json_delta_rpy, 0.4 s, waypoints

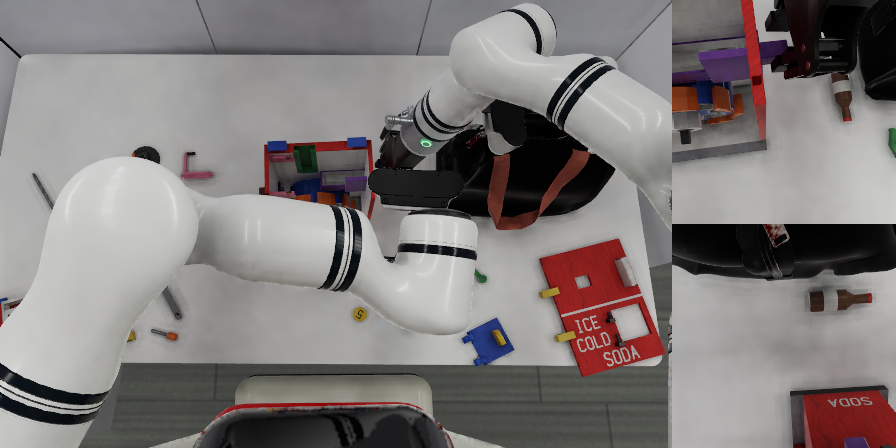R 410 -83 164, 0 25 -97, -100 -4 -1, 27. L 261 -114 183, 15 -9 -98, -11 -99 7, 15. Camera 147 -11 866, 25 0 -97, -1 -100 0

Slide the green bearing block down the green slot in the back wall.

{"right": {"position": {"x": -18.5, "y": -25.4, "z": 26.2}, "rotation": {"roll": -1.7, "pitch": 0.9, "yaw": 3.3}, "grip": 0.46}, "left": {"position": {"x": -13.4, "y": 86.5, "z": -5.0}, "rotation": {"roll": 4.3, "pitch": 12.2, "yaw": 9.5}, "grip": 0.33}}
